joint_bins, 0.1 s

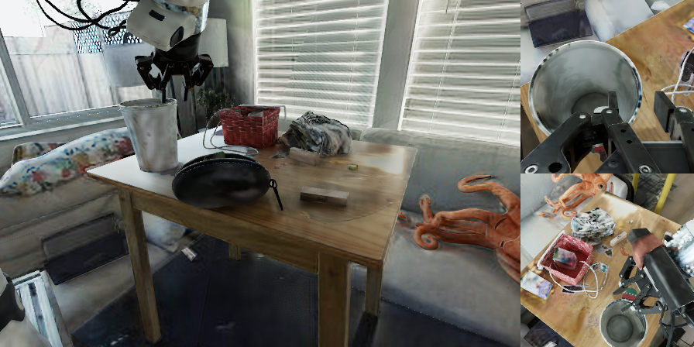R joints 10 -38 -9 -154 39 123 87, 385 133 153, 17 62 -76, 96 -26 0, 40. Camera 97 -441 231, 62 68 -38, 73 -68 -2

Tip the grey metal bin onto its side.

129 129 128 128 129 129 128 117
